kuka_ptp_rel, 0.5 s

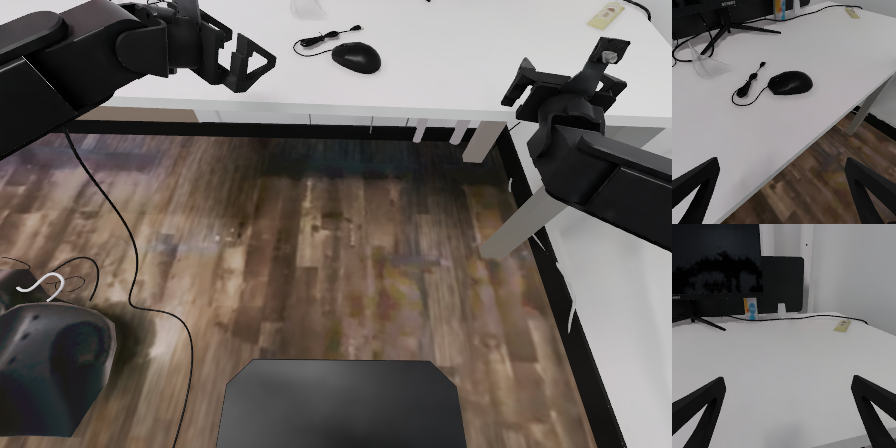R joints -46 47 69 -97 -75 -58 -21, 684 -334 92, 97 -23 6, -23 -97 0, 100. L joints 59 -49 -65 94 70 -1 -27, 672 161 128, 68 -60 -43, -67 -75 -1, 99. Torso joints 140. Base. Camera 219 25 388, 50 -1 -87, 1 -100 1

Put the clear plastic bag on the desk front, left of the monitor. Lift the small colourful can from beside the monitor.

SET_base({forward 24.7, left -4.6, turn_left 0.53})
